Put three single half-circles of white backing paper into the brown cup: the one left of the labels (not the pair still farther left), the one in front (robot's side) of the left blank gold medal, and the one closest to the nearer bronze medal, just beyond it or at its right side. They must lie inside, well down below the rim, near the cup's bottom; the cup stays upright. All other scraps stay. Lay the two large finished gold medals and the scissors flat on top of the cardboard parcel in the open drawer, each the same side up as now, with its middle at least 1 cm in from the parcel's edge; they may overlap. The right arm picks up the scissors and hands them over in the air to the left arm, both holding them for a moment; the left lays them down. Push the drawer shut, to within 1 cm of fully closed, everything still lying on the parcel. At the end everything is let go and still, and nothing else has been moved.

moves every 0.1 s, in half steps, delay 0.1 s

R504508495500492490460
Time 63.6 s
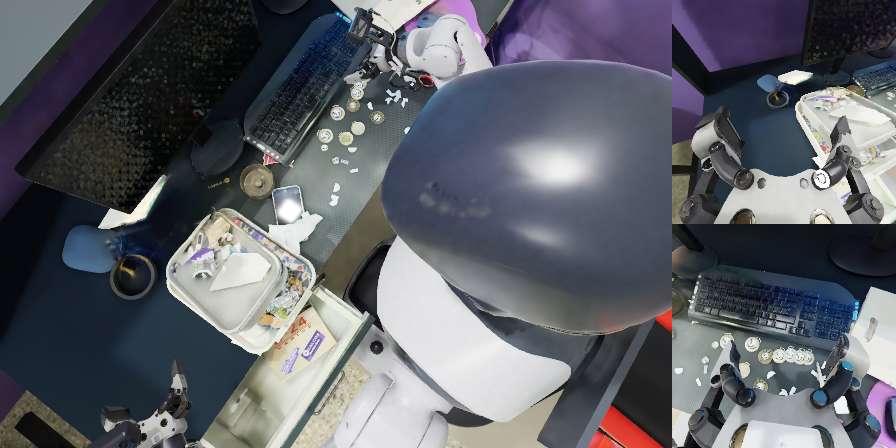C581 R507722386424560526534502594121e602714314 L413683208446526580582498557121e514705168

R508516491501484482460
R513524488503472468460
R517532482503464458460
R520534483505460454460e533444610
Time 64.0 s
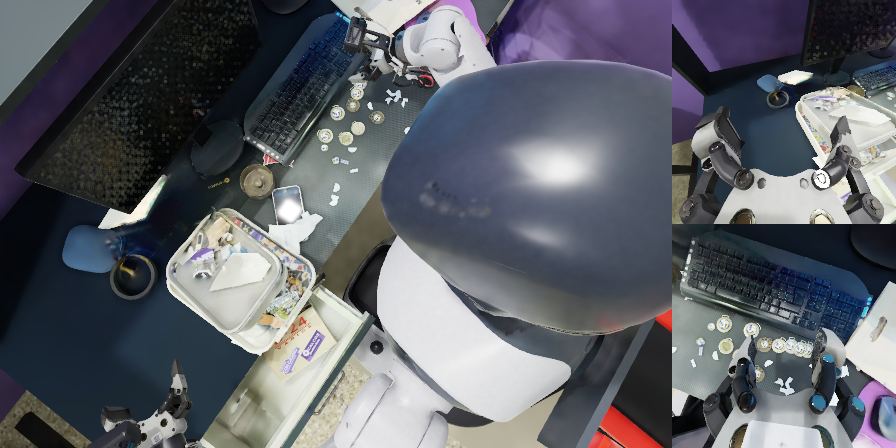C581 R509727383432572516520497598071e603711322 L413683208446526580582498557121e514705168

R522538483506458451465e532432616
R534546485506456445480
R530542483506456448492
R524538482506458451500e498392614
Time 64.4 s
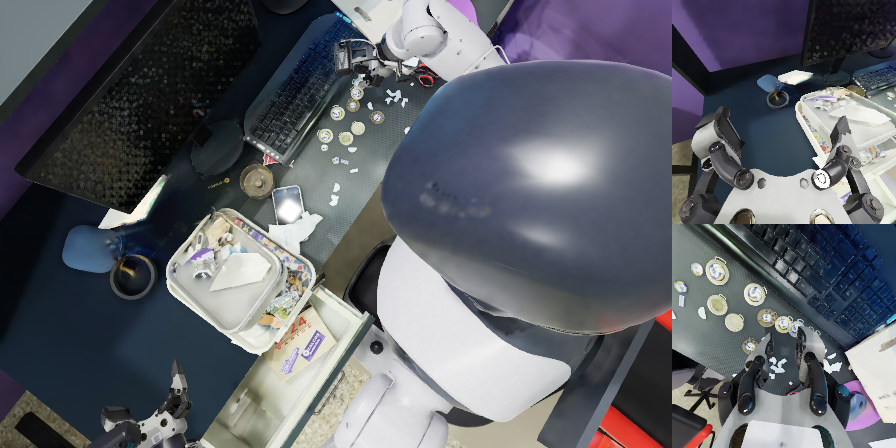C581 R513735377459591500487494599030e605699341 L413683208446526580582498557121e514705168

R532540489506458448500e481380612
R537540492507470460500
R536538491506482475500
R526534481503492490500
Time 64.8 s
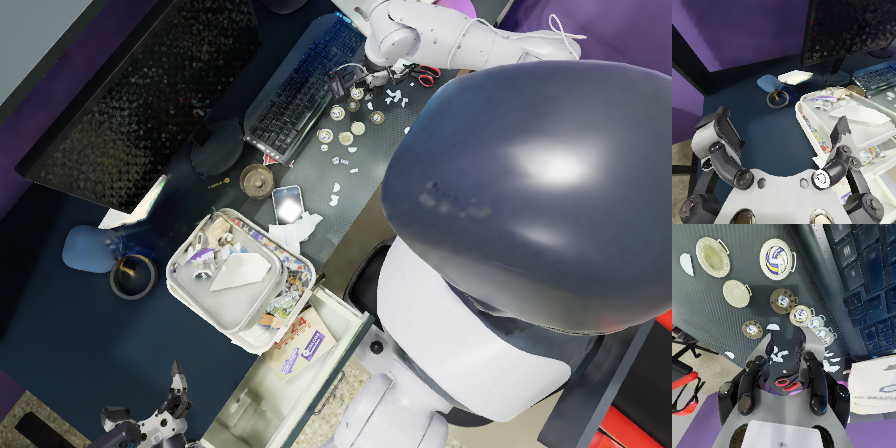C581 R519744373487599496462499593029e603683357 L413683208446526580582498557121e514705168

R521528482e518474511
R514516489e514474512
R512504499
hold
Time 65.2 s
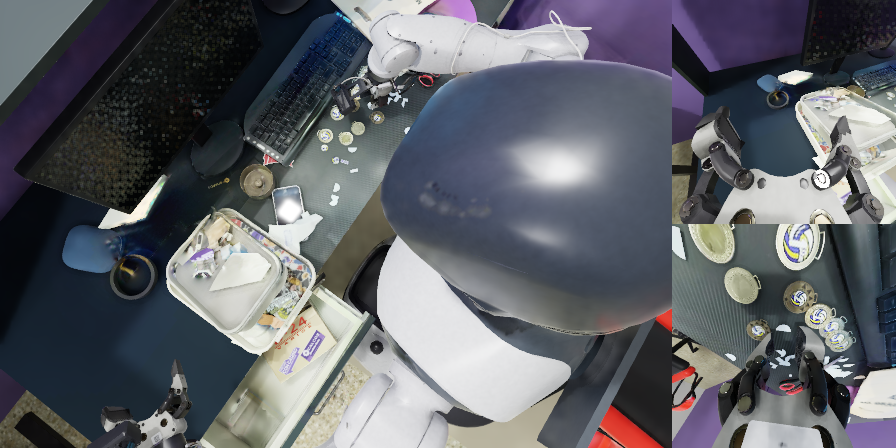C581 R522748370490599497460499592029e605680359 L413683208446526580582498557121e514705168

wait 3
R500504500
R500508500
R500512500
R502514499e497478512
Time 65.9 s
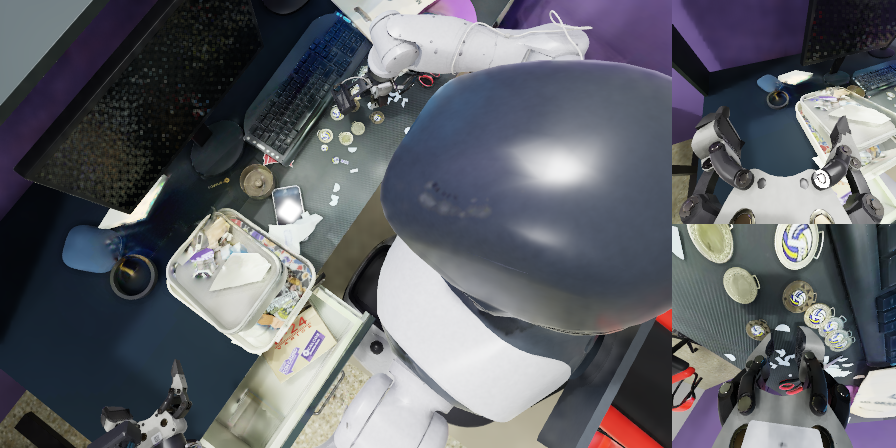C581 R522749370490599497460499592029e605680359 L413683208446526580582498557121e514705168

R503516498e498474514
R506512508
R504510505
R503512500
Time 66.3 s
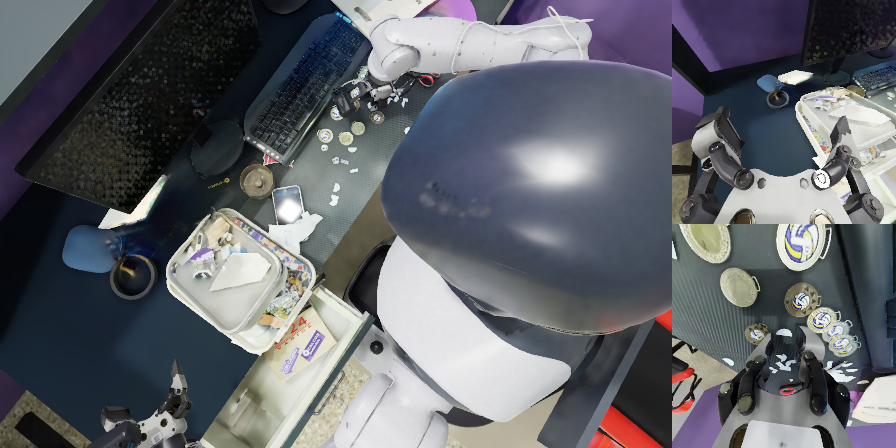C581 R522751370490599496460499592029e605677360 L413683208446526580582498557121e514705168

R502510499499500498486
R502508499499500498486e497484510
R502504499500500500491e497482510
R507504502
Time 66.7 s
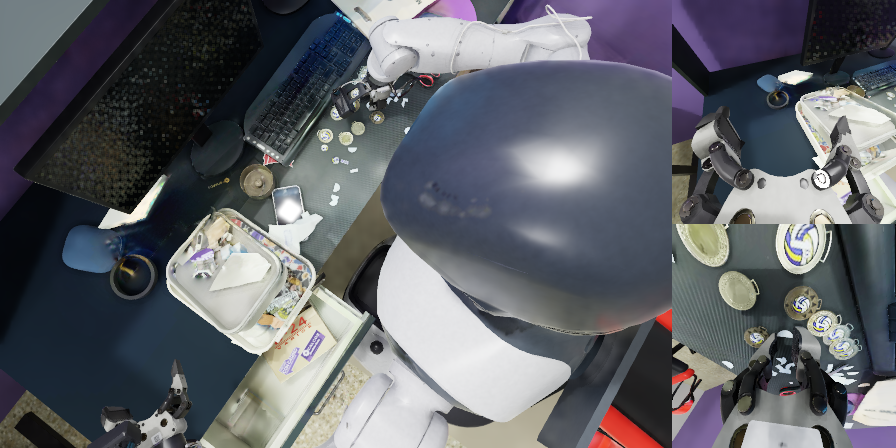C581 R521752370489599496460500592020e605676361 L413683208446526580582498557121e514705168

R506504501
R506504501
R506504501500500497506
R504504499
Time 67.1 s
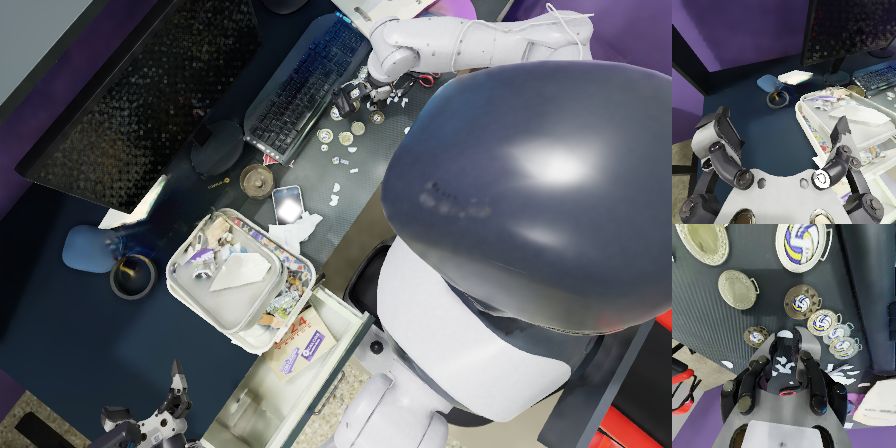C581 R522752370489599496460499592020e605675361 L413683208446526580582498557121e514705168

R503504500
R502504499
R502504499
R495480494498500501500
R486454488498502504500
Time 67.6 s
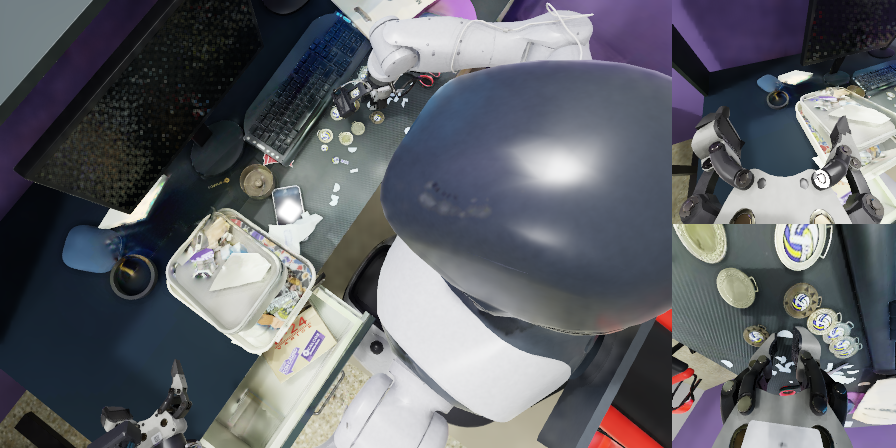C581 R522752370490599496460500592020e605675361 L413683208446526580582498557121e514705168

R457438472497504510500
R434436462498504514500
R404456435496504515500
R383472420496506515500e421524502
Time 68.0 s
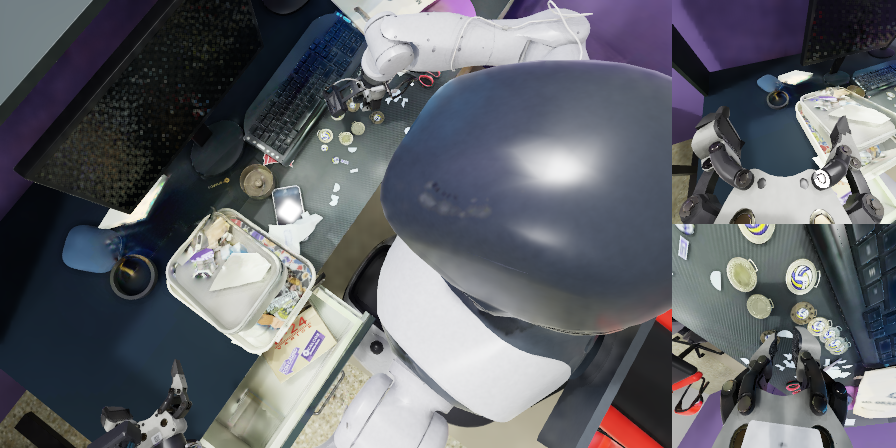C581 R514743364485599495464500593020e601675362 L413683208446526580582498557121e514705168

R373482408495504516500e406524498
R375482414496502515500
R376482411496504515500
R376482408495504514500
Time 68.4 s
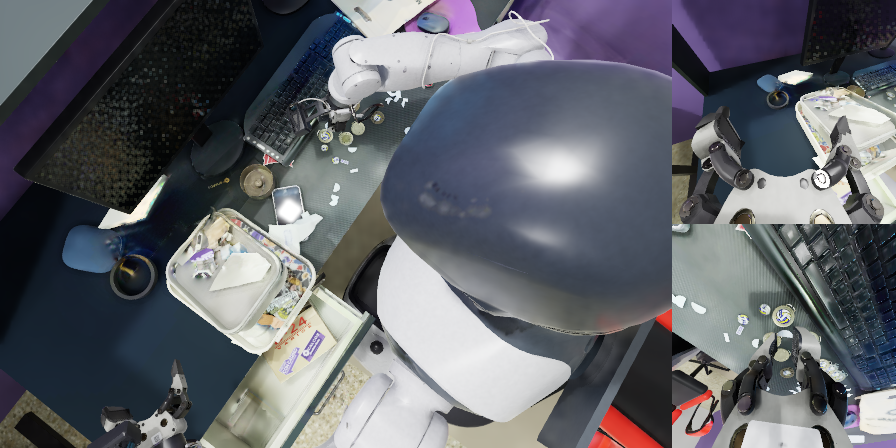C581 R488739345474596494470498595020e582681360 L413683208446526580582498557121e514705168

R376484405494504515500e394510472
R376482408494504515500e396500468
R378482411497504512500
R378482411495504514500
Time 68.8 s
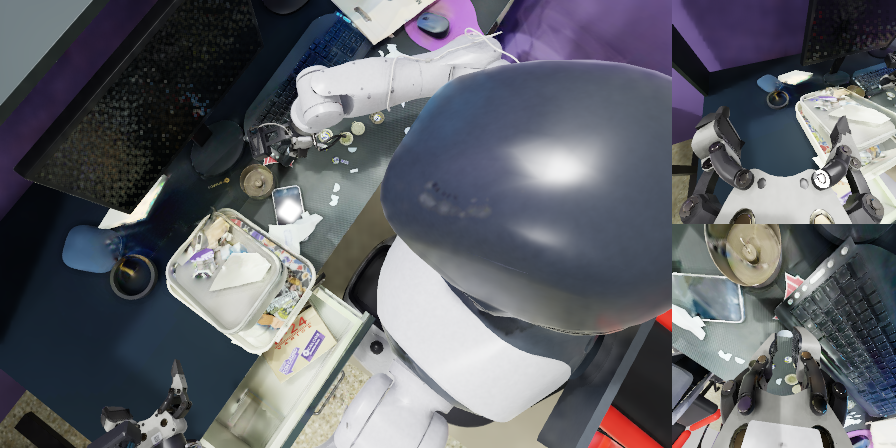C581 R467737330466594492474499596020e565684354 L413683208446526580582498557121e514705168

R395484416495502514500
R412486429496504511500
R437488450498502507500
R456490465e463484480
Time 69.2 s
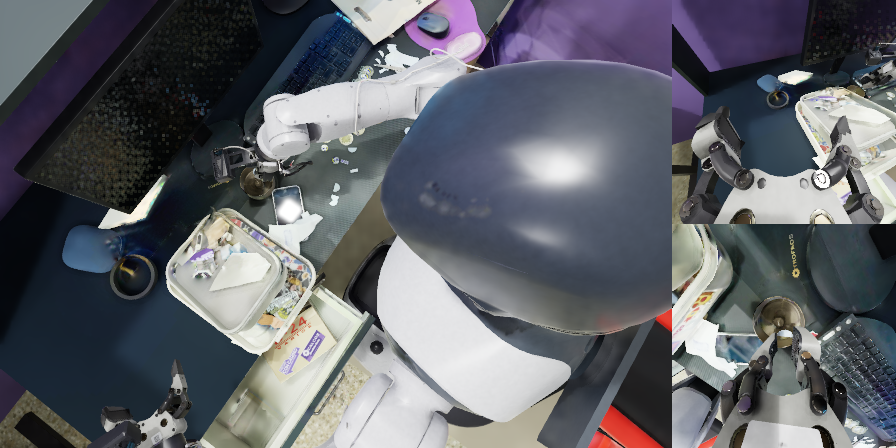C581 R448735316459591490477500597020e549684345 L413683208446526580582498557121e514705168

R476494485e482486496
R490494497
R497496500
hold
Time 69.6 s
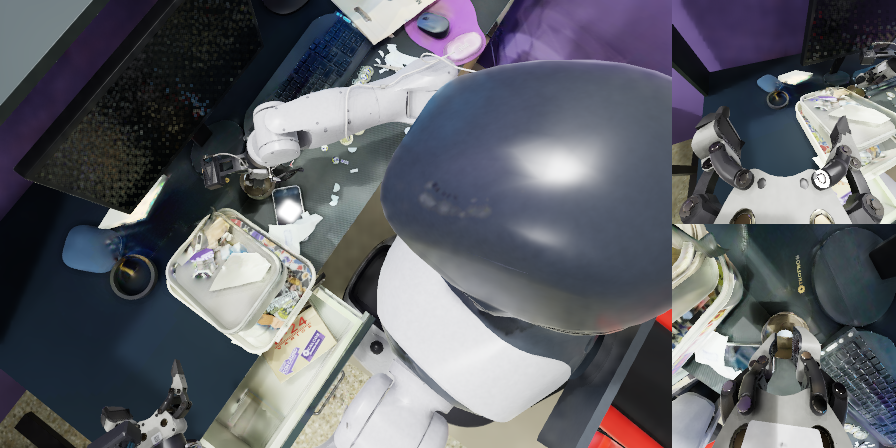C581 R444735313458590490476499597020e545683343 L413683208446526580582498557121e514705168

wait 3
R497518500500502503500
R497538500
R504550499
R503542498
R500530497
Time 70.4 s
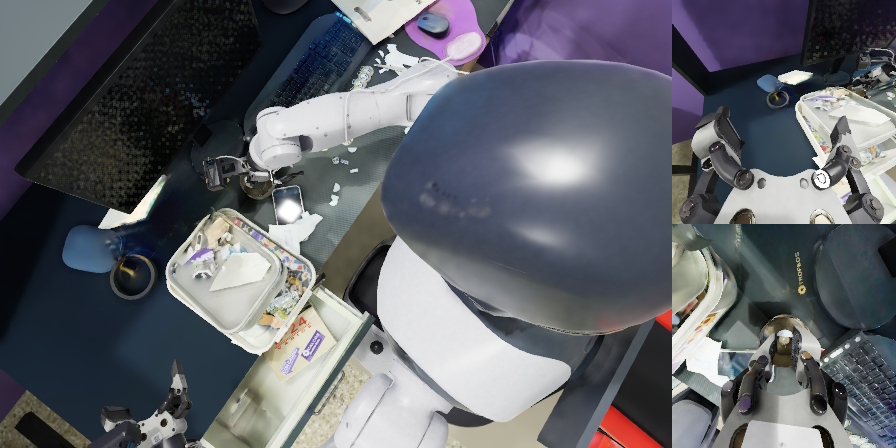C581 R443740313457590491478499597020e546685342 L413683208446526580582498557121e514705168

R502522499
R502512499500498500514
R502506499500498500510
R502504499500500500506
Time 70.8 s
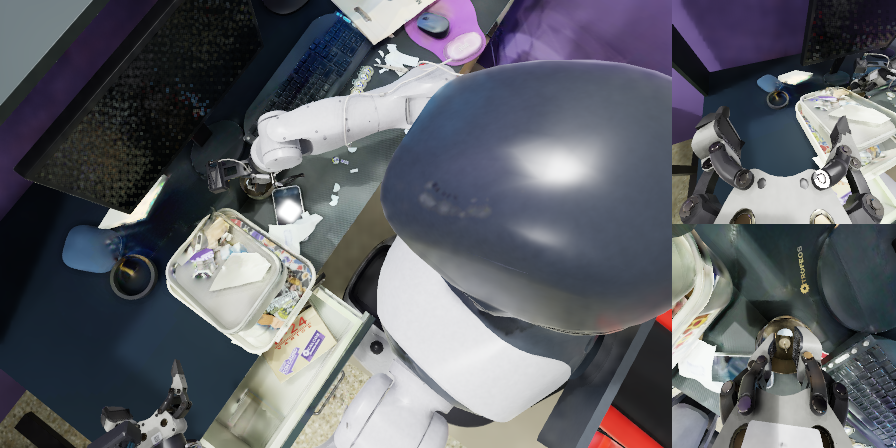C581 R443744313457590490477500597026e546686341 L413683208446526580582498557121e514705168

R503504500
hold
hold
hold
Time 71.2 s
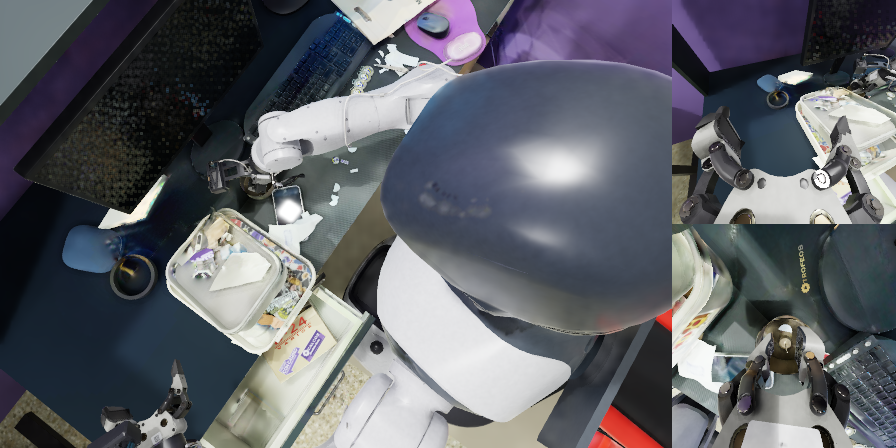C581 R443744313457590490477500597030e546686341 L413683208446526580582498557121e514705168

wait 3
R500474500
R500448500
R511442502502492499494
R524450502503484498494
R554476502508466491500
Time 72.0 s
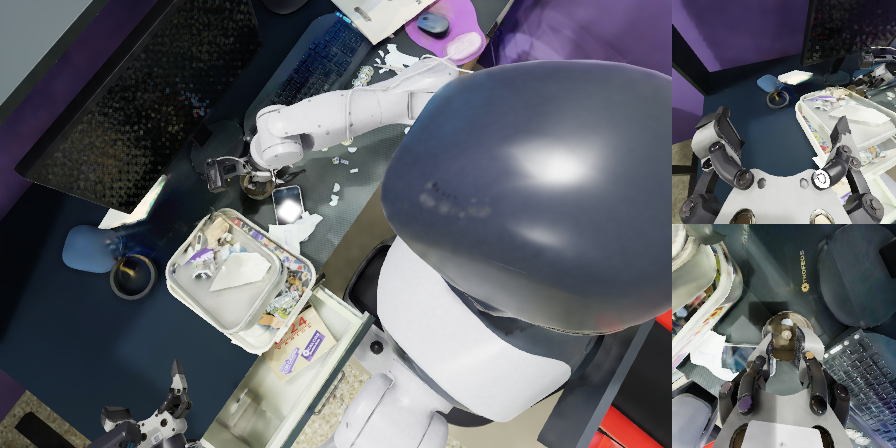C581 R446737312459590489473499596026e547684344 L413683208446526580582498557121e514705168

R576494501512452489500
R595512504516442485500
R606520505517438482500e537466550
R611522504515436484500e536458548
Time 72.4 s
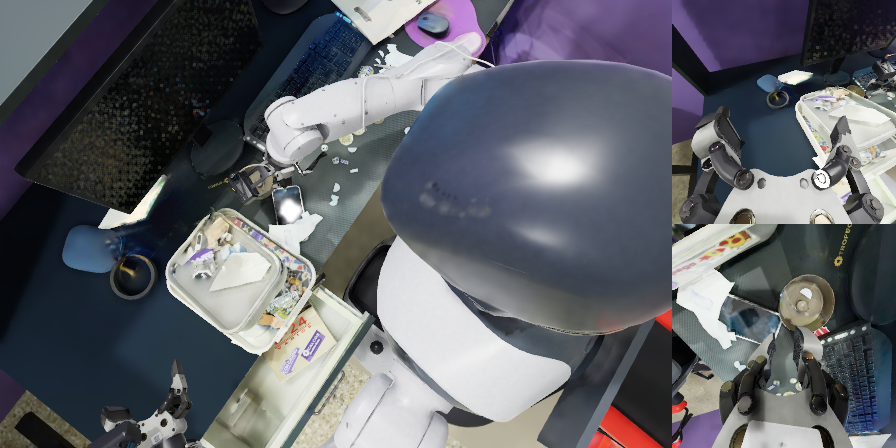C581 R462736311472595484440495580024e552680350 L413683208446526580582498557121e514705168

R610522510518436484500
R610524507518438484500
R611526502516438485500
R596534501512454489500e528470527
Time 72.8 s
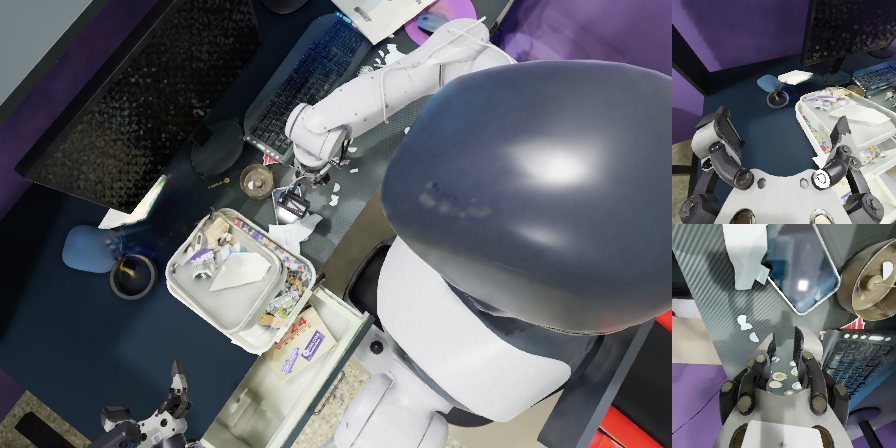C581 R487742311492599487407497538024e560674358 L413683208446526580582498557121e514705168

R578540501507472492500e525470524
R553534508506486495500
R536530505
R517516500
